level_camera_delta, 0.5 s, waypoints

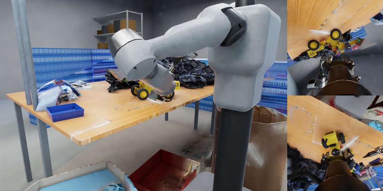R 137 176 1216, -46 87 18, -37 -1 -93, 63. L 50 135 1079, -13 -1 99, -91 -41 -12, 52. Camera 295, 0 23 97, 100 0 0

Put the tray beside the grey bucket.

R521450492500500500501 L363536406474471475469
